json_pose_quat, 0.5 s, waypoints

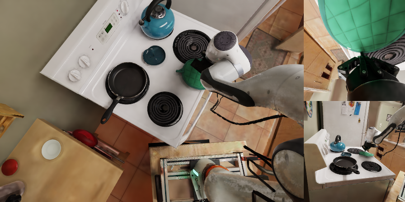R 600 -57 23, 27 -27 -92, 72 70 1, 0. Camera 225 300 749, 22 -2 -97, -6 -100 1
{"arm": {"position": [0.600, -0.057, 0.023], "rotation": [0.180, 0.382, 0.904, -0.073], "gripper": 0.000}}

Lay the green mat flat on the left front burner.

{"arm": {"position": [0.566, -0.020, 0.018], "rotation": [0.175, 0.381, 0.905, -0.072]}}
